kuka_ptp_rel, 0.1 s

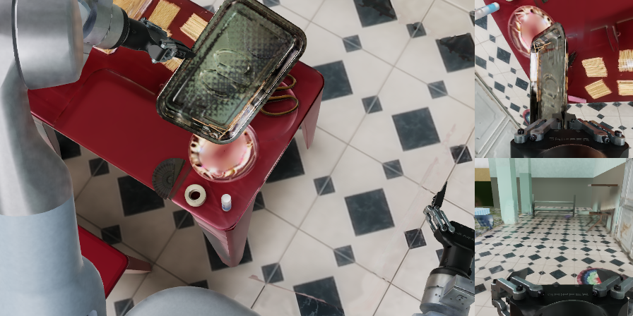R joints -73 82 33 116 6 -25 -6, 547 -221 158, 96 11 -24, 12 -99 2, 103. L joints 102 68 2 -97 33 12 -54, 494 354 208, 43 -48 -76, 40 86 -31, 7. Camera 122 26 1210, 23 14 -96, 52 -85 0

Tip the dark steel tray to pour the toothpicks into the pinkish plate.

L: PTP_REL {A1 0.02, A2 -0.02, A3 -0.07, A4 0.05, A5 -0.01, A6 -0.04, A7 0.01}
L: GRIP(0.0)
